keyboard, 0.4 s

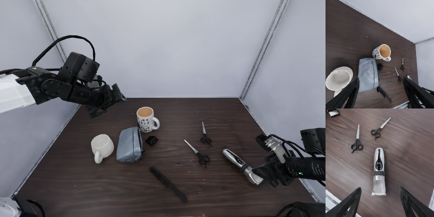R 359 474 259, -30 81 50, 85 -2 53, 76. L -187 327 427, 31 72 62, 86 -50 14, 86. Camera 578, 0 63 78, 100 0 0

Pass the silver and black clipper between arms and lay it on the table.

R> f2 w2 L> x1
